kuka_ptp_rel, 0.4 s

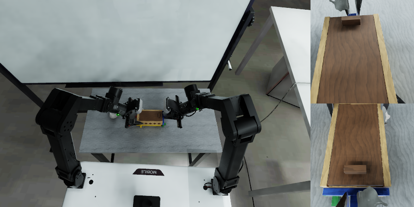R joints 17 112 61 -22 -47 -68, 316 -74 20, -5 75 -66, 100 5 -2, 9. L joints -19 112 54 -6 48 58, 314 54 9, 2 -80 -59, -100 -3 1, 72. Camera -86 -24 817, 51 1 -86, 4 -100 1

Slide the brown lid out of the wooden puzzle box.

R: PTP_REL {A1 0.95, A2 -2.78, A3 2.15, A4 -4.11, A5 0.22, A6 0.99}
R: GRIP(35.8)
L: PTP_REL {A1 0.10, A2 -0.02, A3 -0.02, A4 -0.09, A5 0.04, A6 0.13}
L: GRIP(60.2)
